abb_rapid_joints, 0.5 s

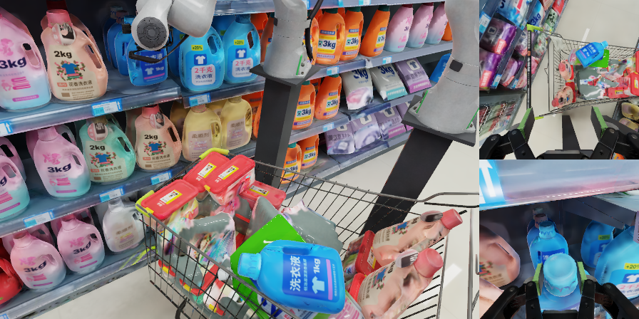R joints 4 30 -23 -124 -58 101 151, 334 -645 1155, -60 -76 -23, -78 62 -1, 53. L joints 5 -62 7 -160 1 125 9, 349 342 1405, 48 0 -88, 2 -100 2, 88. Camera 1058 193 1454, -68 -40 -61, -56 83 8
T_ROB_R: MoveAbsJ [3.7,30.2,-23.4,-124.2,-58.4,101.4,150.9], vmax, fine, tool0;
T_ROB_R: g_MoveTo 52.9;
T_ROB_L: MoveAbsJ [5.4,-62.5,6.7,-160.0,1.1,125.4,8.8], vmax, fine, tool0;
T_ROB_L: g_MoveTo 87.5;

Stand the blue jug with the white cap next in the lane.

T_ROB_R: MoveAbsJ [2.9,50.9,-29.0,-112.0,-59.6,91.5,151.9], vmax, fine, tool0;
T_ROB_R: g_MoveTo 12.4;
T_ROB_L: g_MoveTo 87.6;
